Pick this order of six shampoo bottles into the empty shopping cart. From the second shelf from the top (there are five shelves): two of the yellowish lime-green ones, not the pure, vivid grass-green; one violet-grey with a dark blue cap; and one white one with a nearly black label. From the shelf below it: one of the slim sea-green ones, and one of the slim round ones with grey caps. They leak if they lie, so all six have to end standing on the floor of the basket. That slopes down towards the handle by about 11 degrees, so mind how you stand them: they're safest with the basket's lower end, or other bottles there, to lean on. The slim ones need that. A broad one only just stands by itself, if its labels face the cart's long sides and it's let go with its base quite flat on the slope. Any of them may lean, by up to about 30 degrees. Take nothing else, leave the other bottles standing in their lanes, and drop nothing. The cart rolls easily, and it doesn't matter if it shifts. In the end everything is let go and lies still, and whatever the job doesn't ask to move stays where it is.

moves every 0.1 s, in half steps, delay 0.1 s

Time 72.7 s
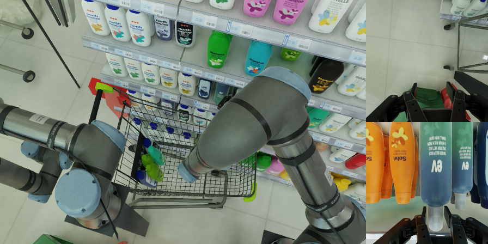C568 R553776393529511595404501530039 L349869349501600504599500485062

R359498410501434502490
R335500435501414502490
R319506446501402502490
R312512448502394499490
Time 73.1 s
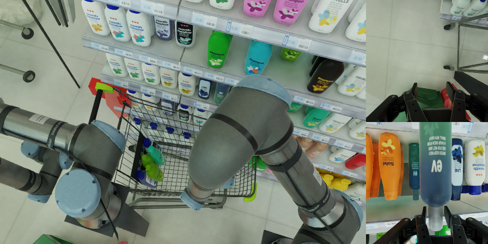C568 R536776383501511599400500501039 L349869349501600504599500485062

R315522439502392499490
R323536430502394499490
R333552421502396499490
R344564414500396500490
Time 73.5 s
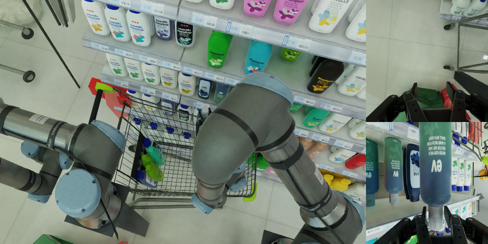C568 R513780376458511590409500458039 L349869349501600504599500485062

R355588411500398500490
R367608408500400500490
R383642414500404500490
R397670420500406500490
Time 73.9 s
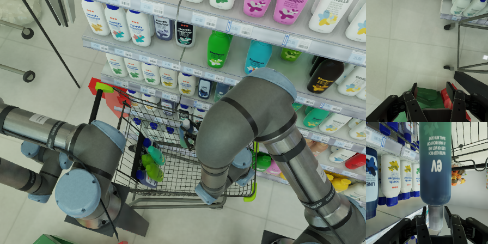C568 R495791366424511565435500424039 L349869349501600504599500485062

R419698439499418498490
R439716459499428498490
R455728481499442498490
R468732498499452498490
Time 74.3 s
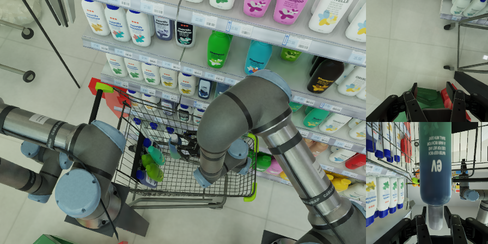C568 R484815359407512536464500407038 L349869349501600504599500485062

R477716506499460498490
R482700511499466498490
R488662509499474498490
R492630508500480500490
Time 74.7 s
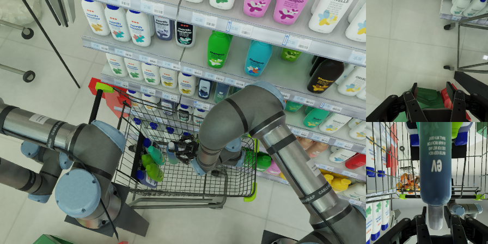C568 R481840361403513520480500402038 L349869349501600504599500485062

R495588505500488500490
R499554502500492500490
R500530500
R502514499
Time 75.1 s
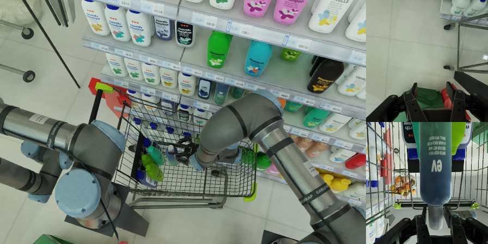C568 R481851361402513515485500401038 L349869349501600504599500485062

R502506499
hold
hold
hold
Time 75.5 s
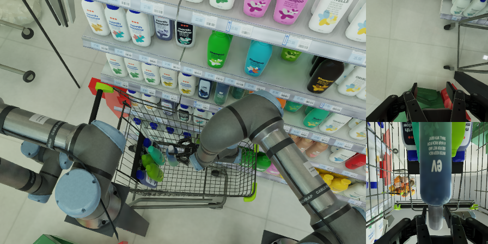C568 R481851361402513514485500401038 L349869349501600504599500485062

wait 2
R489520499499498498490
R479542498
R462578496498494494490
R446608494497492490490
R436632493497490488490
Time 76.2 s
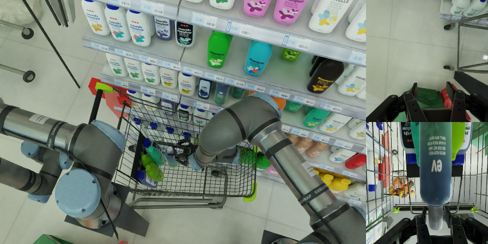C568 R478857361402515513487500401038 L349869349501600504599500485062

R429646490496490486490
R429638492496492486490
R432626494498494486490
R441600497498496486490
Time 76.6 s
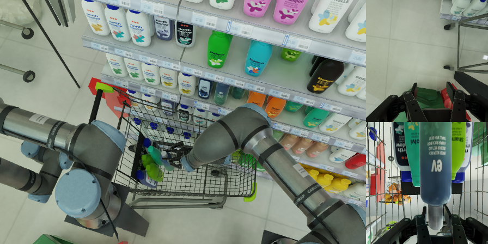C568 R470874360402520509491499400038 L349869349501600504599500485062

R448580500499498488490
R463554502500498492522
R475534501498498494522
R486518502499500496522
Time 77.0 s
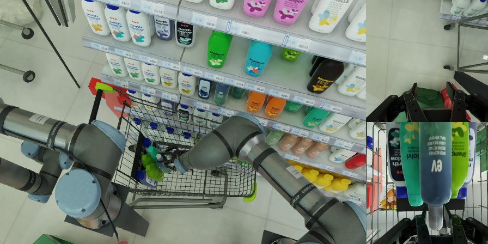C568 R464883360403525508492499400038 L349869349501600504599500485062

R492508500499500498522
R496504501500500500520
hold
hold
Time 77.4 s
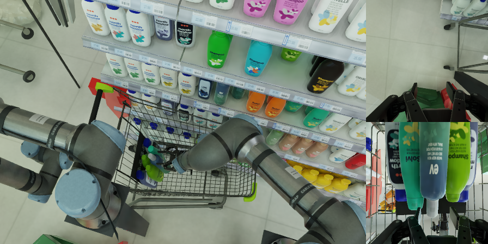C568 R463884360404525508492499400060 L349869349501600504599500485062

hold
hold
hold
hold
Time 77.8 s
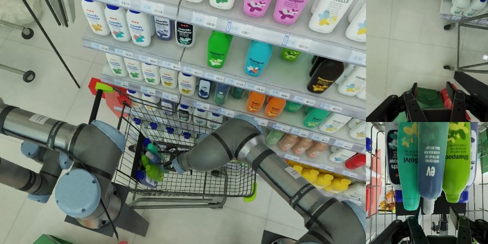C568 R463885360404525507492499400060 L349869349501600504599500485062

R518486497
R534474495
R558448492500500494500
R571422495499502490500
R571390495499504475510
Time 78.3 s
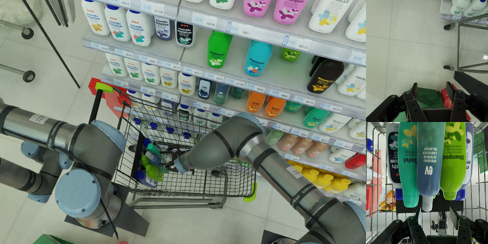C568 R468881359404526507492499400060 L349869349501600504599500485062

R569366494498506463510
R567340494496508449519
R568320492496508439519
R568320490494508439519
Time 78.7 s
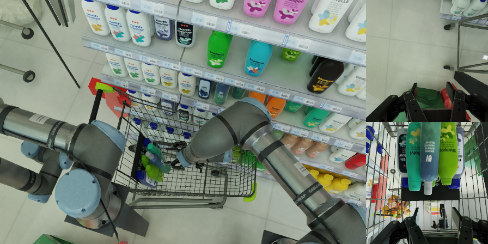C568 R476865359410542510489499401070 L349869349501600504599500485062

R567326488494506441515
R559356488495504452512
R551382488495504460509
R535420492497502474500
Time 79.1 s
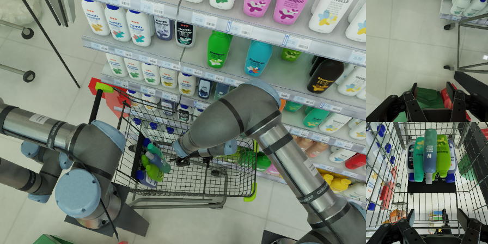C568 R483846358422562510486499401086 L349869349501600504599500485062

R522450496500502484500
R512472499500500492500
R506484500
R502490499
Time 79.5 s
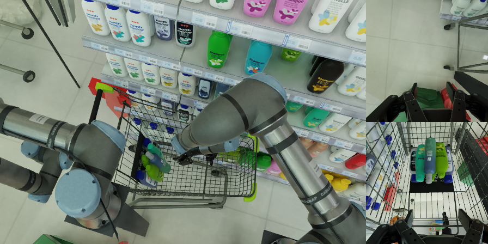C568 R486840357426567510485499401088 L349869349501600504599500485062

R500494500
R501496502
hold
hold
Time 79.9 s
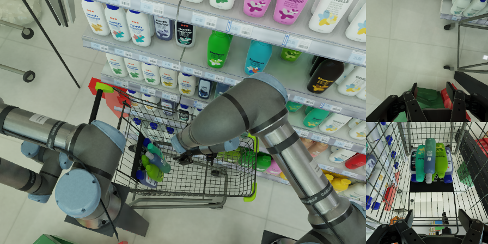C568 R486840357426567510486500401088 L349869349501600504599500485062

hold
hold
hold
hold
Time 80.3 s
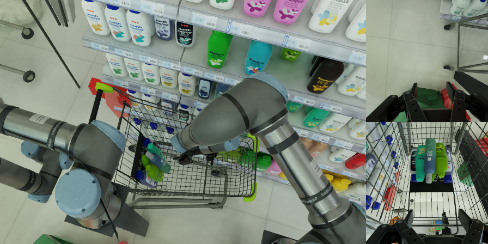C568 R486839357426567510486500401088 L349869349501600504599500485062

hold
hold
hold
hold
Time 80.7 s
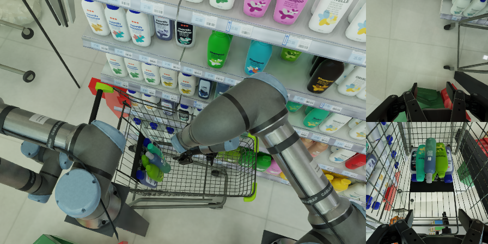C568 R486839357426567510486500401088 L349869349501600504599500485062

hold
hold
hold
hold
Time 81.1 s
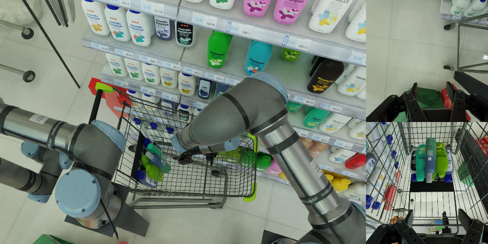C568 R486839357426567510486500401088 L349869349501600504599500485062

done
